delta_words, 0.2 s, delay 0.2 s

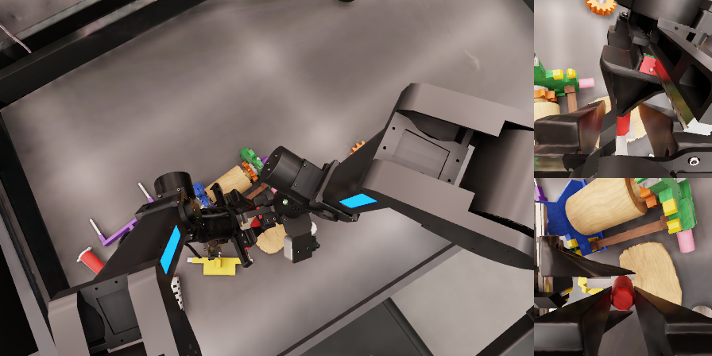R -11 681 60, -48 87 -14, 83 50 26, 23. L -15 687 53, 72 68 12, 40 -26 -88, 39. Camera 767, -1 98 19, 100 1 0

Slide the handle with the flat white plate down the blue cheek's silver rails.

R left 1 up 1 near 2 tipaway 0 close 23 L left 1 down 3 away 1 tipleft 1
